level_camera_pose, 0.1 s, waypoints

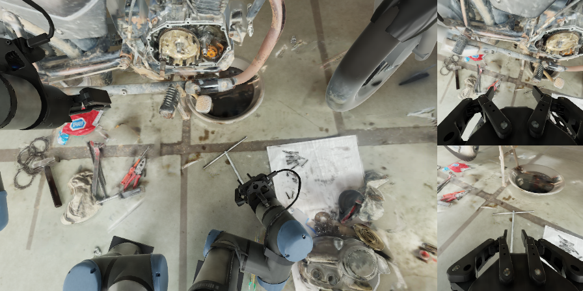R 14 755 102, -34 75 57, 86 0 52, 35. L -334 397 213, -11 91 39, 95 -2 32, 88. Camera 918, -10 95 29, 99 10 0
R503689275466575557586500552035 L416599303489591539595498532088

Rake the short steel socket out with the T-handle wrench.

R507700274463572560585500553035 L417599303489591539595498532088
